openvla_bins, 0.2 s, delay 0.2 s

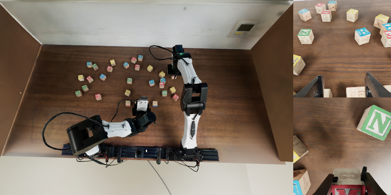R 184 -160 994, 0 15 99, 100 -3 0, 30. L -24 22 891, 4 -72 69, 100 5 0, 44. Camera 933, 0 -36 -93

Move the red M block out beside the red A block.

142 145 128 127 128 131 48 110 122 129 116 122 142 110
